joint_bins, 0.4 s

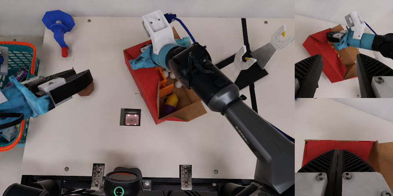R joints 32 99 -78 -4 33 9, 416 -28 161, 57 33 -75, 46 -89 -3, 0. L joints -12 55 -61 -45 51 5, 257 108 329, 61 -67 -43, -32 -70 64, 50. Camera 110 -32 700, 27 1 -96, 1 -100 -1

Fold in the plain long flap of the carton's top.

106 106 112 146 166 98 0 128 128 128 128 128 128 136
